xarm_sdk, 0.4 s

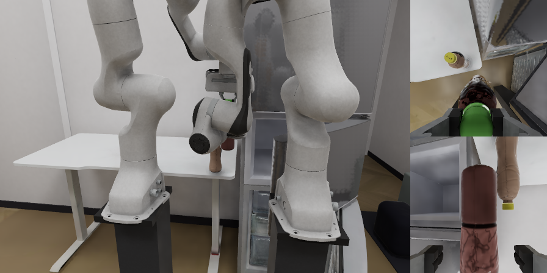R 292 2 682, 98 -21 -5, 21 98 0, 78. L 348 -9 781, 0 1 -100, -21 -98 -1, 29. Camera -703 -60 937, 95 14 -28, 14 -99 0
right.set_servo_cartesian([291.5, 2.1, 681.8, 179.3, 87.0, 167.3])
right.set_gripper_position(846)
left.set_servo_cartesian([348.5, -9.2, 781.1, -179.6, -0.1, -12.3])
left.set_gripper_position(313)

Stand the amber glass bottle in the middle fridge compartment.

right.set_servo_cartesian([319.9, -4.4, 678.5, 178.0, 86.9, 165.9])
right.set_gripper_position(850)
left.set_servo_cartesian([348.4, -9.2, 780.8, -179.6, -0.1, -12.3])
left.set_gripper_position(0)
